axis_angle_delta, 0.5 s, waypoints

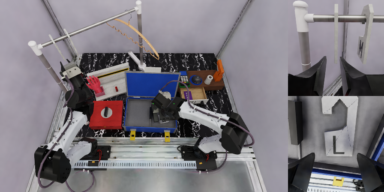R 175 -103 88, 35 6 -94, 14 -99 -1, 81. L 310 369 413, 71 51 49, 58 -81 0, 24. Camera -171 12 947, 50 0 -86, 0 -100 0

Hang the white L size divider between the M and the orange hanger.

right position: -0.3 -0.6 -1.6; rotation: -0.71 0.70 0.00 0.7; gripper: 8.2
left position: 0.0 0.0 0.0; gripper: 2.5
